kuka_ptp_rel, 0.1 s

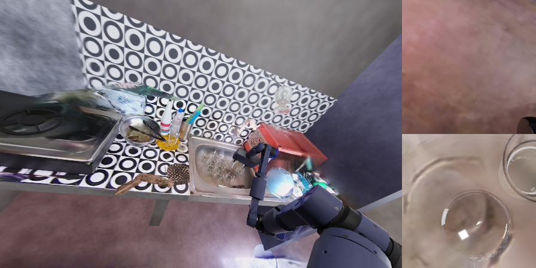R joints -65 63 150 -103 16 100 7, 445 -838 53, 20 -35 -91, -86 -51 0, 70. L joints 74 89 -78 -82 10 46 -18, 389 426 -244, 42 1 -91, 1 -100 0, 82. Base. Head -41 43. Camera 243 -38 686, 51 -64 -58, -58 -75 32

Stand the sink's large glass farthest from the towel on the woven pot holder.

R: PTP_REL {A1 0.61, A2 -0.78, A3 0.29, A4 -0.83, A5 0.06, A6 1.88, A7 0.00}
R: GRIP(56.5)
